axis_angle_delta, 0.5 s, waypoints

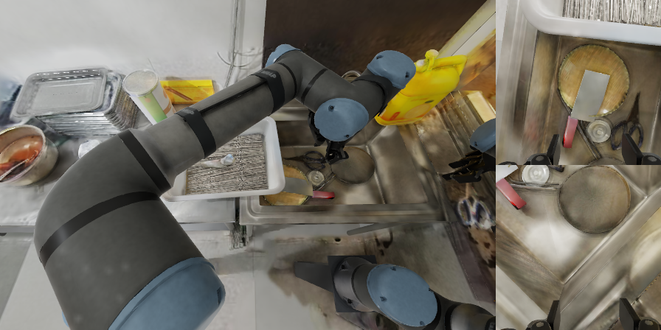R 340 -699 131, 12 12 -99, 71 -71 0, 57. L 380 -241 199, -2 9 -100, 99 17 0, 60. Camera 80 -8 757, 42 0 -91, -1 -100 -1

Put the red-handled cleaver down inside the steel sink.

done
